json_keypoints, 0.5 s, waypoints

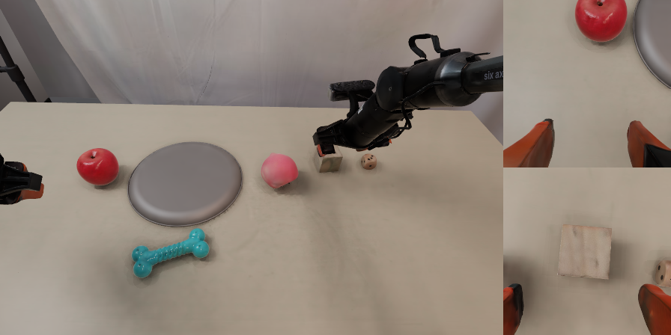R 448 -205 97, 46 9 -89, 21 -98 0, 85. L 259 335 167, 51 0 -86, 0 -100 -1, 50. Camera -16 -11 499, 70 -1 -71, 1 -100 2
{"right": {"points": [392.9, -215.9, 202.9, 436.8, -153.5, 96.5, 458.4, -256.0, 96.8]}, "left": {"points": [198.0, 334.6, 269.7, 259.2, 300.0, 166.4, 259.5, 369.8, 166.8]}}

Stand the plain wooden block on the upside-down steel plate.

{"right": {"points": [423.1, -205.3, 154.4, 473.4, -147.1, 48.4, 484.0, -251.4, 48.0]}, "left": {"points": [197.0, 333.9, 265.9, 256.4, 298.8, 161.7, 256.8, 368.6, 161.8]}}
